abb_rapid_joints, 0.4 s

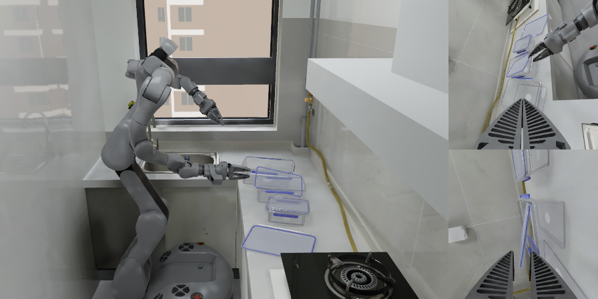R joints -79 6 -39 -79 99 27 36, 416 64 134, 98 13 -12, -14 21 -97, 31. L joints 136 34 -63 -128 2 -36 -37, 281 341 330, 62 -49 -61, -73 -7 -69, 0. Base. Camera 260 -1877 978, 2 94 -34, 100 -2 0
T_ROB_R: MoveAbsJ [-79.2,5.9,-39.2,-78.6,99.0,26.7,35.6], vmax, fine, tool0;
T_ROB_R: g_MoveTo 31.3;
T_ROB_L: MoveAbsJ [136.1,33.6,-63.2,-128.5,1.7,-36.4,-37.3], vmax, fine, tool0;
T_ROB_L: g_MoveTo 0.0;
Set_base [0.0,0.0,0.0];

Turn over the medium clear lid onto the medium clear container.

T_ROB_R: MoveAbsJ [-77.4,9.5,-38.8,-74.4,103.0,22.9,39.2], vmax, fine, tool0;
T_ROB_R: g_MoveTo 32.2;
